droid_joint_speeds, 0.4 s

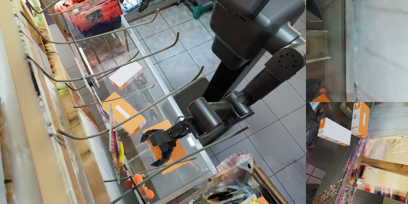R joints 25 -22 -74 -152 -6 72 88, 266 -440 234, 76 30 -57, 37 -93 0, 103. L joints -23 0 -8 -115 -2 86 -5, 580 148 40, 70 -12 -71, -18 -98 -1, 103. Camera 631 282 956, -23 -32 -92, -82 58 0

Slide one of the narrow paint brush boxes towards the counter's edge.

[0.00, 0.00, 0.00, 0.00, 0.00, 0.00, 0.00, 0.00, 0.62, 0.06, 0.01, -0.73, 0.27, -0.02, 0.33, 0.00]
